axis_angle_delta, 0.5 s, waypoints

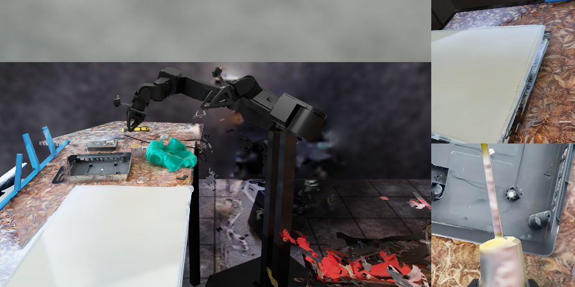R 708 -150 172, 41 -9 -91, -21 -98 0, 26. L 531 212 331, 93 -2 -36, -14 -94 -31, 99. Base. Camera 1239 1463 709, -48 -81 -34, -86 51 0

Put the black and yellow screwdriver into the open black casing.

right position: 0.0 0.0 0.0; rotation: 0.35 -0.07 0.93 0.1; gripper: 0.0
left position: 0.0 0.0 0.0
base: 2.5 -0.1 1.0
